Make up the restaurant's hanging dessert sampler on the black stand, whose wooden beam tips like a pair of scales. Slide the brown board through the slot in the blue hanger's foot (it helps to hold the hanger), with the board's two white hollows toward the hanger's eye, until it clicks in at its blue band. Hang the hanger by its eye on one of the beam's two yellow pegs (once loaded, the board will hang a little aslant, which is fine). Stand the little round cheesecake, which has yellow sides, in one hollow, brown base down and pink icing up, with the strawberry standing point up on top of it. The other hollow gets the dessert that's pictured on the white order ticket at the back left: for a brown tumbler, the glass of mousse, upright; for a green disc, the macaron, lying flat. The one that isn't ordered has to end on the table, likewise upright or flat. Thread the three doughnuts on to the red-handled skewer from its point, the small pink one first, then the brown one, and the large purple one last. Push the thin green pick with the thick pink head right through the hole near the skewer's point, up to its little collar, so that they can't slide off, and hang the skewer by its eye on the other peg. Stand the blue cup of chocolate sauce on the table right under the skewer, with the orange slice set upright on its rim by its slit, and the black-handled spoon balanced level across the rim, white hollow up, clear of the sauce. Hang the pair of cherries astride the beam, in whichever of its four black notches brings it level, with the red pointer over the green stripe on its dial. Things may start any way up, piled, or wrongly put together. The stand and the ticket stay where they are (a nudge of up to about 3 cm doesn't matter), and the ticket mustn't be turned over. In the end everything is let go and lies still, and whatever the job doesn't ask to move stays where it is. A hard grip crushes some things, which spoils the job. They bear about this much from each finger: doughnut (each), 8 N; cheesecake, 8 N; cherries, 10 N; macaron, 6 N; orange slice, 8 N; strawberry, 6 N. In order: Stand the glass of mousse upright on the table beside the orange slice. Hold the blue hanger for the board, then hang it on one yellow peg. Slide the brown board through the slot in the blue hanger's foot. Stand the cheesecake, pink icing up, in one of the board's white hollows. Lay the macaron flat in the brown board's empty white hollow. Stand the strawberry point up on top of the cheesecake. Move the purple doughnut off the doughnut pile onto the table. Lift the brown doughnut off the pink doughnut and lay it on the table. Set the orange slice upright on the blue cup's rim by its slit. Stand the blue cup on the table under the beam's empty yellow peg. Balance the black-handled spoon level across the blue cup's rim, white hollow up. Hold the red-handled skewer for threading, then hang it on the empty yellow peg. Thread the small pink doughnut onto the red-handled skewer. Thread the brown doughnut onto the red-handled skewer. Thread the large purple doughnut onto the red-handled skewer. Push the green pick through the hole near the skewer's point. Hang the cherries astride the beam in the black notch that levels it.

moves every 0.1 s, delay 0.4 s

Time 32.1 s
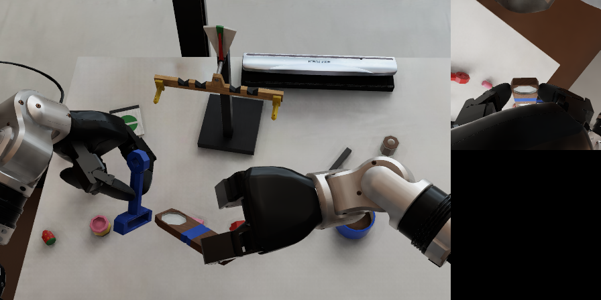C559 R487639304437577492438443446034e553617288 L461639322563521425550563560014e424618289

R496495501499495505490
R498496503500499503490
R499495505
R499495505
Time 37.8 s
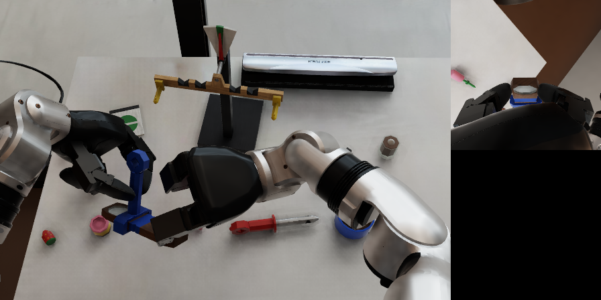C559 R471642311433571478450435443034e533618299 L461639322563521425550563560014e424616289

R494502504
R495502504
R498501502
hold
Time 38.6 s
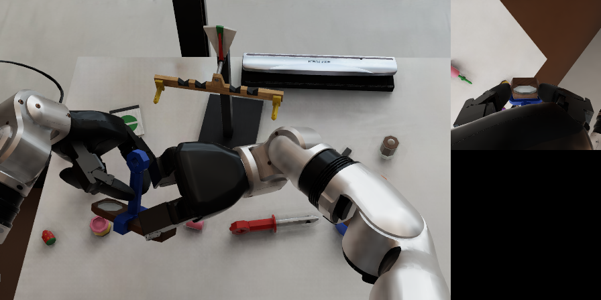C559 R468643312433571478450435443034e528618300 L461639322563521425550563560014e424616289

R500501501500500500516
R500500499500500500511
R500500499500500500508
R499499499500500500507
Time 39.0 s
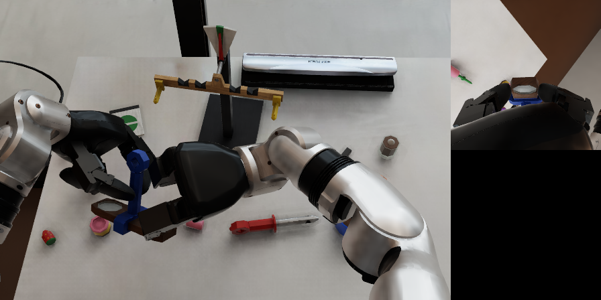C559 R468643313433571479449435443040e528618300 L461639322563521425550563560014e424616289

R500500501499501500506
R500500501499501500505
hold
hold
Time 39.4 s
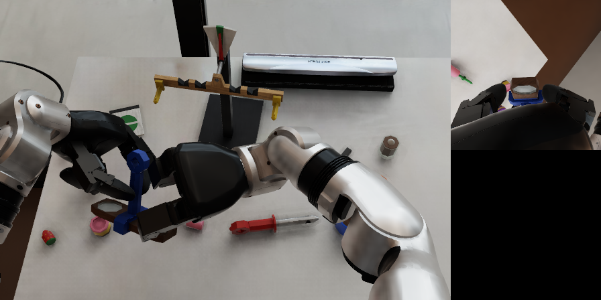C559 R468643312433571479449435443046e528618300 L461639322563521425550563560014e424617289

hold
R508499494 L498498504508497499490
R516497488 L496495508515494499490
R521494486 L495492511521491499490
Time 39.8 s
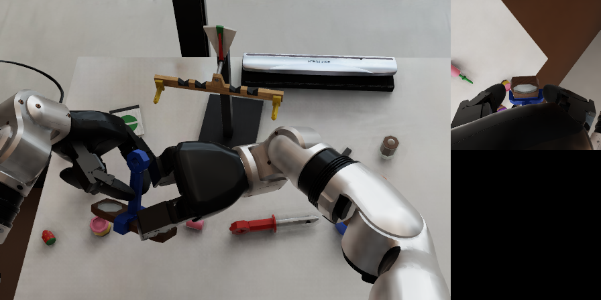C559 R468643313433571479449435443048e529618300 L461639322563521425550563560014e423617289

R520492488499500500500 L494491512522491499490
R521493493495507497500 L496492514522491500490
R523494496491513494500 L498493516523491500490
R524492498490516493500 L501497520523489500490
R524491500490516494500 L502499523522488500490
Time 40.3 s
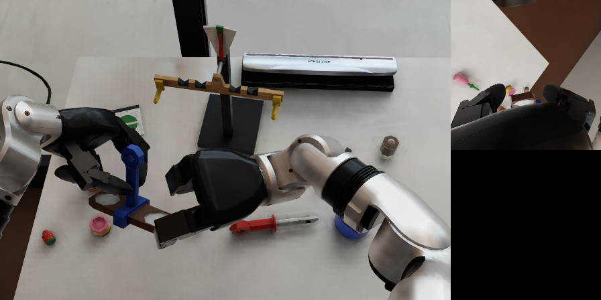C559 R474643310433572479447435445048e536619297 L459638325568533434546551573014e421617286

R524491501489516494500 L506502528522488500490
R524492502489517493500 L509505531522488500490
R524492503489517493500 L511508534522487500490
R524493503489518493500 L512509536522487500490
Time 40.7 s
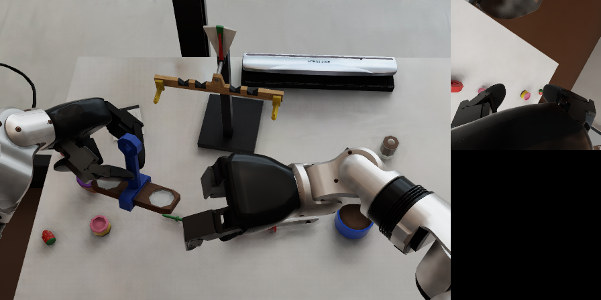C559 R485642308438576482432436464048e548619290 L460637331575548455536527589014e420621283

R525494504489518493500 L506507524514491501490
R527496505489518492500 L500505510506496502490
R527498507489517492500 L497502503502499502490
R528499509489517492500
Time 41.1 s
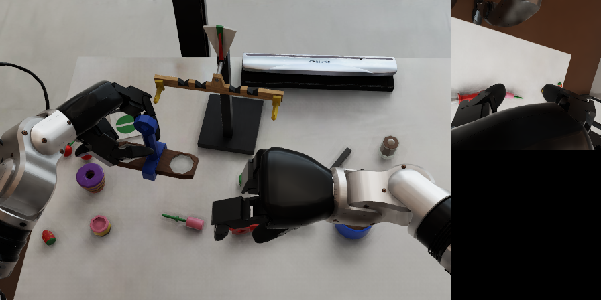C559 R495640309442580485420440489048e558616283 L465639342582554480523502597014e424625284

R530501511489518492500
R532503513489519492500
R532504514489519492500
R533504515489519491500
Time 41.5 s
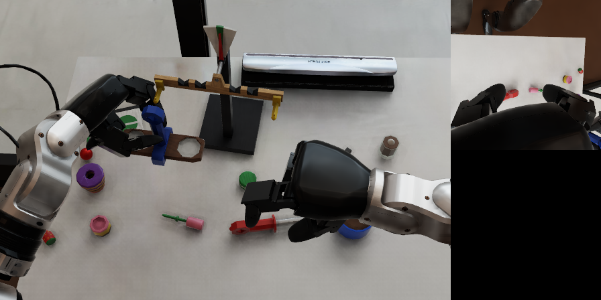C559 R505640312448584485415450515048e563610277 L466640344582555485520498598014e426627284

R534505515488519491500
R535506514488519491500
R536507514488519490500
R537507514488519490500
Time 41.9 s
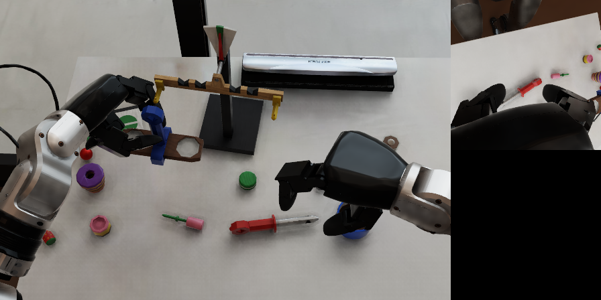C559 R514641315452587485416460536048e566606274 L465640344582556485520498598014e426627284

R535506514489518491500
R531505512491516492500
R526504510493513492500
R518502506496509494500
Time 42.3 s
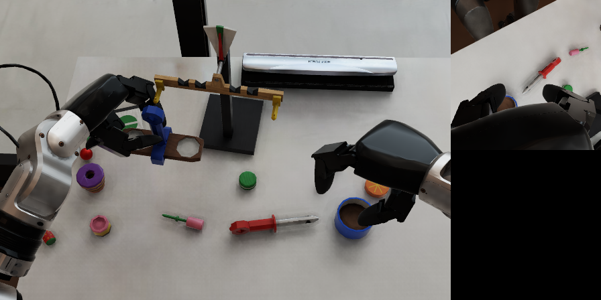C559 R525643320458589482423476558048e567602272 L466640344581556485520497598014e426627284

R516501506496507495500
R516501505496507496500
R516502506497507496500
R513502504497506496500
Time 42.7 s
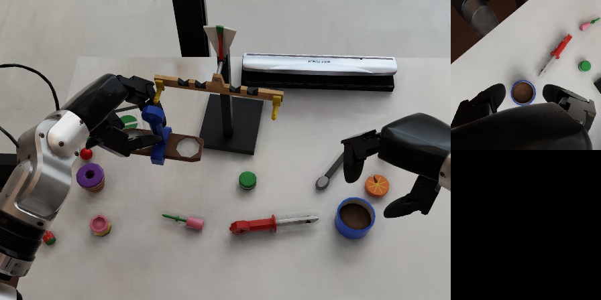C559 R534644323462590478432489572048e567601272 L466640344581556485520497598014e426627284

R512501504498506496500
R512501504498506497500
R512502504497506497500
R511501504498505497500
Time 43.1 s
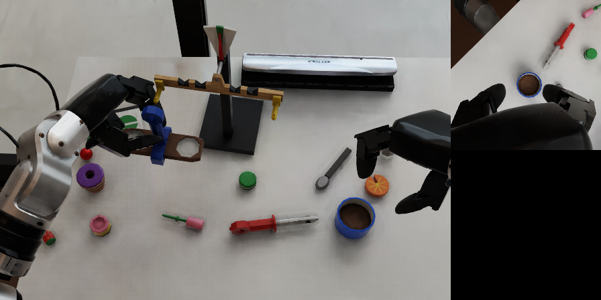C559 R538645325464590477436495577048e567601272 L466640344581556485520497598014e426627284

R507501503499503497500
R506500501
R505500501
R505500501
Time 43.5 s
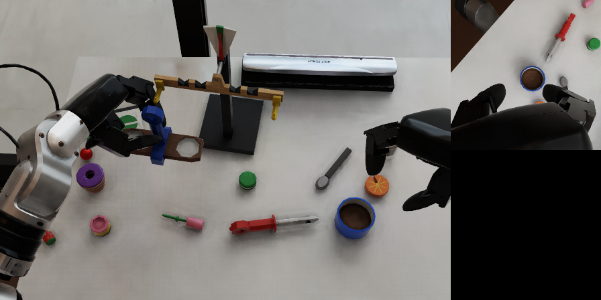C559 R541645326465590476441499581048e566601273 L466640344581556485520497598014e426627284

R505500501
R505500501
R503500500
R503499500
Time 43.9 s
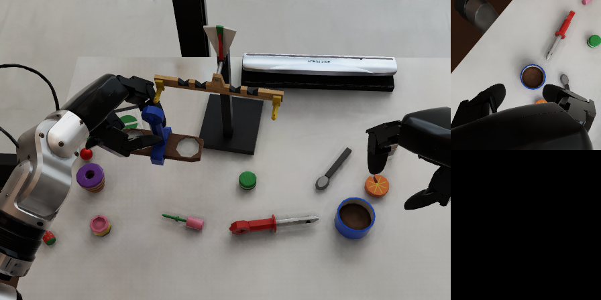C559 R541645326465591475442500581048e566601273 L465640344581556485520497598014e426627284

hold
hold
hold
hold
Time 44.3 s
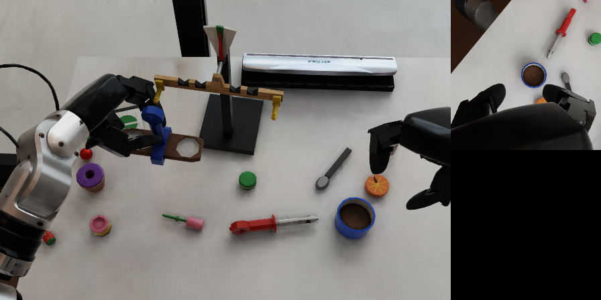C559 R542646326466591476442500582048e566601273 L465640344581556485520497598014e426627284

L500500503499500499490
L501500507497501498490
L501500510497501499490
L503500510497501499490
L504501510
L504501510
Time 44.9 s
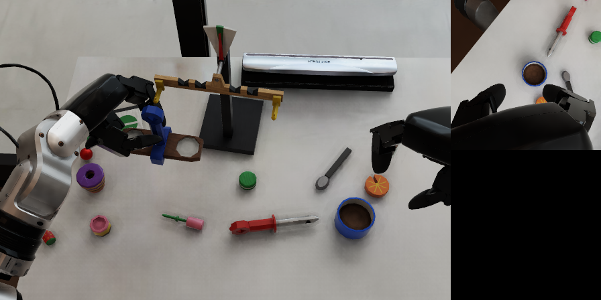C559 R542645326467591476443501582048e566601273 L465640346582556485519498598014e427626285

L504500510
L503500510
L503500507
L502501505
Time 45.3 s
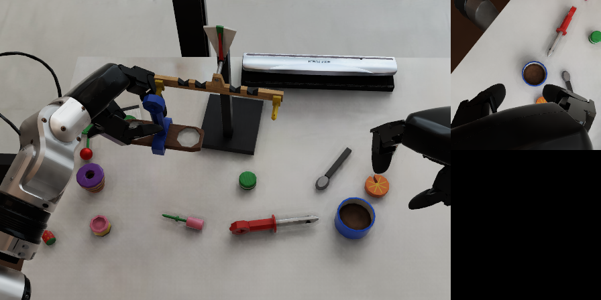C559 R542645326467591476443501582048e566601273 L466640349582555484520500598014e429625288

L503503502
L505505501
L505506500
L504508500
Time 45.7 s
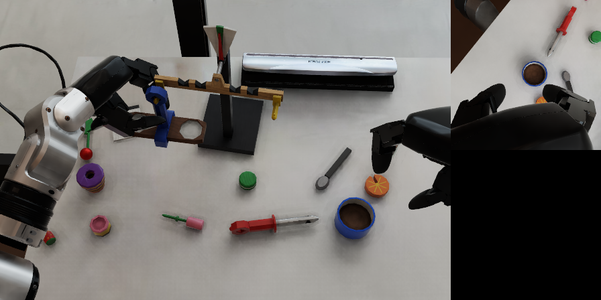C559 R542645326467591476443501582048e566601273 L466641352582555483520500598014e431624290

L504509500
L505508500
L504506499
L502503499
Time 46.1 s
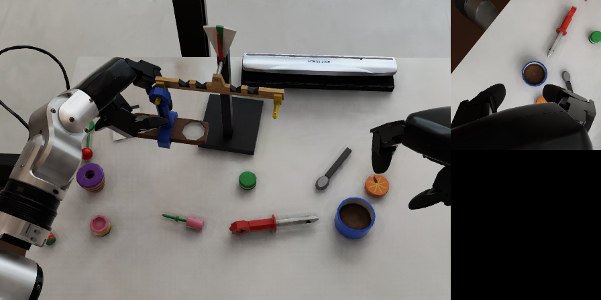C559 R542645326467591476443501582048e566601273 L467642352582555483520500598014e432624290

L502501500
L502500500
L502500500
L502500500
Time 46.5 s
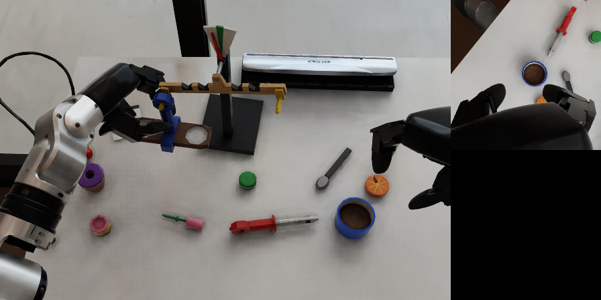C559 R542645326467591476443501582048e566601273 L468645352582555483520500598014e432625290

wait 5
L501500500500501499524
L501500500500501499524
L501500500500500500516
L500499500500500500512
L500499500500500500509
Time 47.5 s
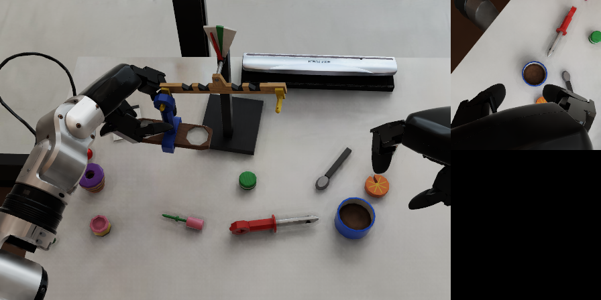C559 R542645326467591476443501582048e566601273 L468645352582555483520500598014e432625290

L500500500500500500507
L500500500500500500506
L500500500500500500505
hold
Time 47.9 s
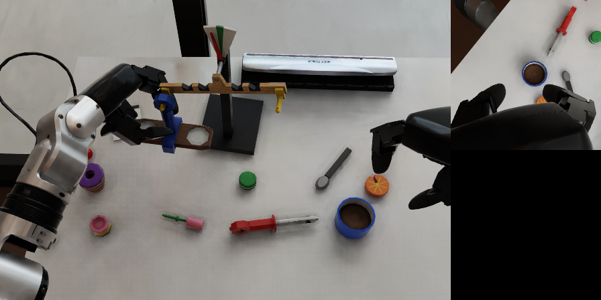C559 R542645326467591476443501582048e566601273 L468645352582555483521500598025e432625290

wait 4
L487492502
L475484505
L473483498501500500500
L478487490501500500500
L481498478504503505500
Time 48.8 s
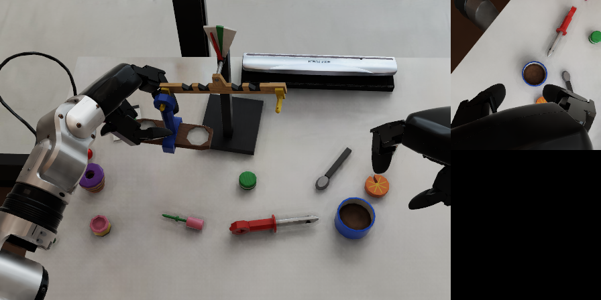C559 R542645326467591476443501582048e566601273 L468645352582555483521500598027e432625290

L481507472507506509500
L485508477507506509500
L487507479508507509500
L483512477507507511500
